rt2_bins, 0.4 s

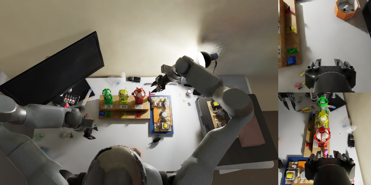R 557 -157 190, 2 50 -87, 100 -2 1, 41. L 311 189 70, -2 -26 -97, -98 18 -3, 47. Camera -20 -39 1305, 44 -3 -90, -2 -100 2

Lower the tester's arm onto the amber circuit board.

0 127 131 112 130 128 126 155 128 128 128 128 128 128 136
